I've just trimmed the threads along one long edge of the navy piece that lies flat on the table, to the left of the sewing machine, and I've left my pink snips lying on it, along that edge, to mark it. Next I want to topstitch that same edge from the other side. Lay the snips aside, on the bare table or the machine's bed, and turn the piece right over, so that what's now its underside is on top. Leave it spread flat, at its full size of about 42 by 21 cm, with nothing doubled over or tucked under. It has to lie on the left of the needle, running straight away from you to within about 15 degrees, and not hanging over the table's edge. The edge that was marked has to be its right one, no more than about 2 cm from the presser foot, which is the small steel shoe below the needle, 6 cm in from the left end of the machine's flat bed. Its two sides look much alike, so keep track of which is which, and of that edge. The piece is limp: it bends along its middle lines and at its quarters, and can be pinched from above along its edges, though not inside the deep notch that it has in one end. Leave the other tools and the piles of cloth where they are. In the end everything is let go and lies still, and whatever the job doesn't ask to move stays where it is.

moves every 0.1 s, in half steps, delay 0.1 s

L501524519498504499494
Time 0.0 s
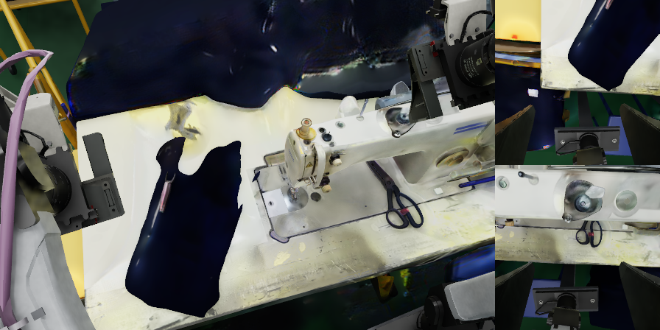C558 R573619352484587547594499534087 L442616302483586548593498536087

L504548537494510500494
L505566547490512499500
L506550537490510499500
L502554538490510499492
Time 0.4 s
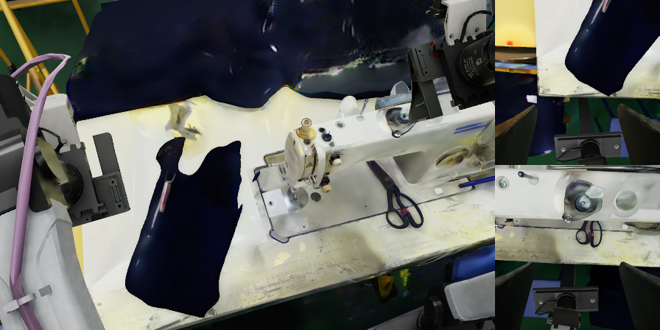C558 R573619352484587547594499534087 L442624308487588546595498531082

L502558544492512500492
L504570551490514499500
L504556537490512499500
L502556536489512501493
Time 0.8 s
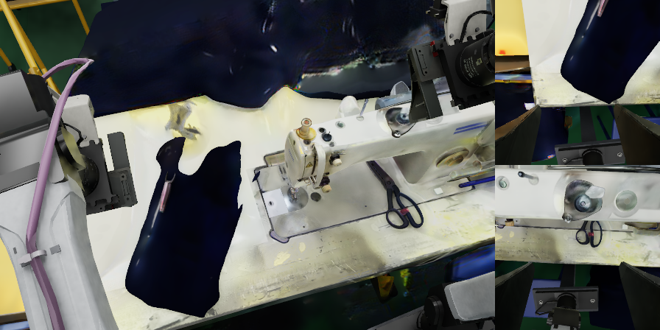C558 R573619352484587547594499534087 L443632315490589544596498527075

L502556542491514502493
L504570551489516501500
L504558537489512501500
L504558537489512501493
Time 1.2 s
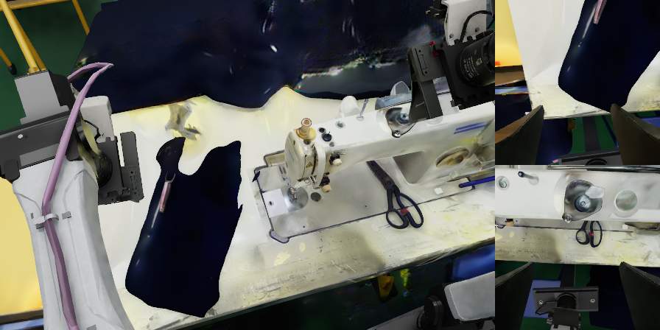C558 R573619352485587547594499534087 L443643323493592540598498521068

L502558542491514502493
L504572551489516501500
L504560537489514501500
L506558537491514502493
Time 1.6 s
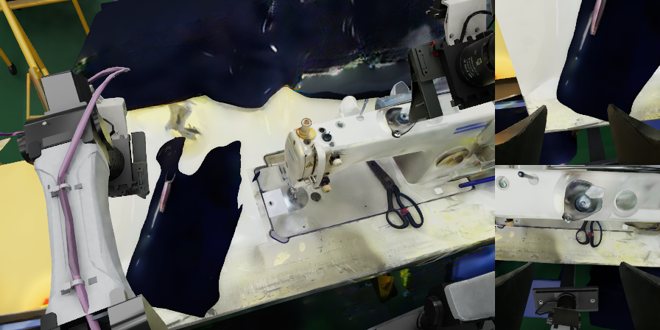C558 R573619352485587547594499534087 L444650329496593537599499516062

L504558543493516502493
L506572552489518501500
L504558538489514501500
L501548546495514503493
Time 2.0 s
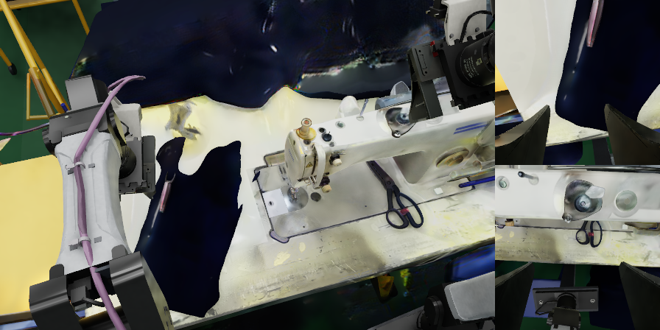C558 R573619352485587547594499534087 L445662335499595531600498509056

L499538560501516504493
L500546566499516504500
L502542551498514501500
L502538544498514501493
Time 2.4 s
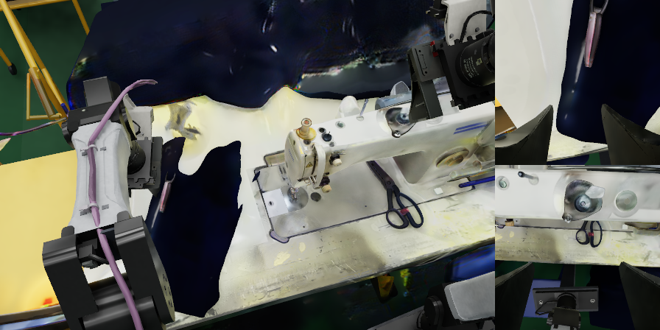C558 R573619352485587547594499534087 L445672342502597526600498502049

L500526544501512502493
L499522546503512503500
L501522540501510502500
L500520535501510502500
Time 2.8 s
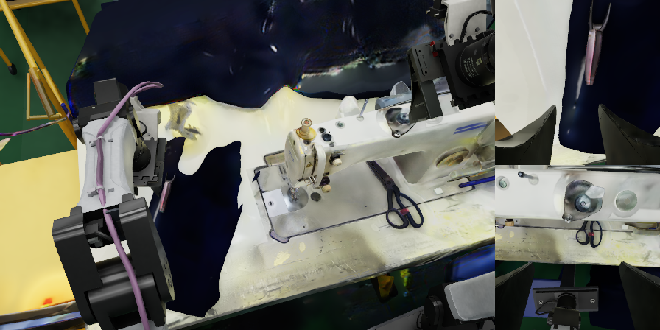C558 R573619352485587547594499534087 L445677347502597524600498498043

L501514532501508502500
L501512527501508502500
L501510527501508502500
L501512525501508502500
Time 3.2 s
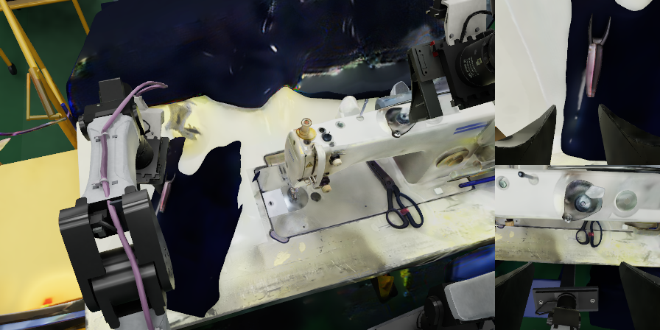C558 R573619352485587547594499534087 L445679349503597524600498496043

L501514525501506502500
L503510520501506502500
L501504519
L501500517
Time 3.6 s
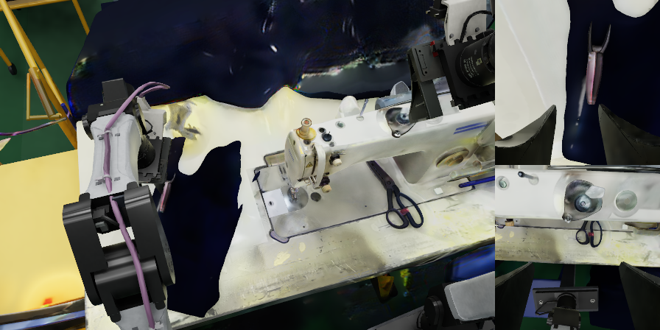C558 R573619352485587547594499534087 L445681350503597523600498495043

L499498516
L500500515
L500500515
L501500513
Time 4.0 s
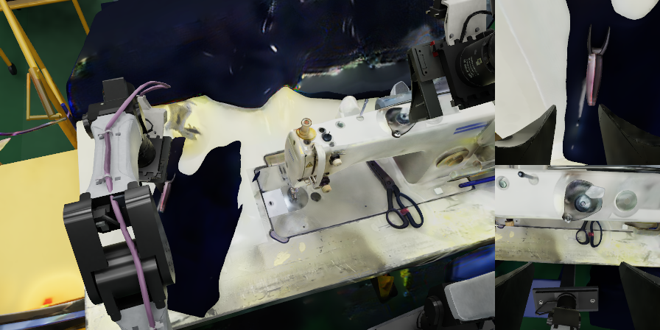C558 R573619352485587547594499534087 L446681351503597523600498494043

L500500508
L498500506
hold
hold
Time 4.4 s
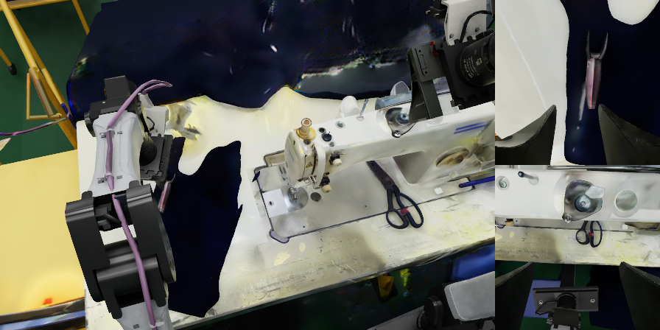C558 R573619352485587547594499534087 L446681352503597524600499493043

hold
hold
L512522495
L520538489
L526544476494498498500
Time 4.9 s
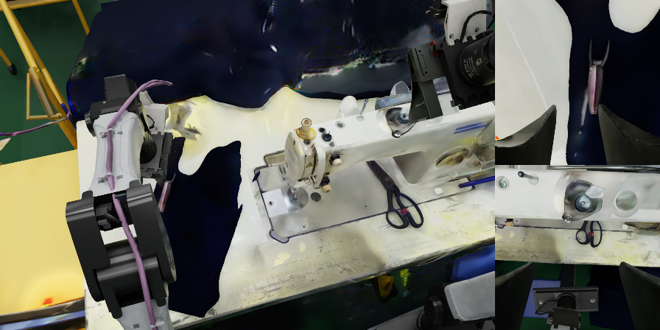C558 R573619352485587547594499534087 L446684355502596527600500492043

L526540468490498497500
L517528478497496497500
L515526477496494499500
L513522477496494499500
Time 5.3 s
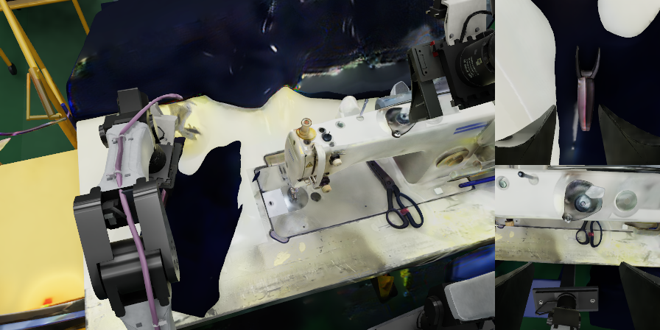C558 R573619352485587547594499534087 L449690353503597525600499491043

L512516481496494499500
L507514481497496497500
L505514483
L506520481
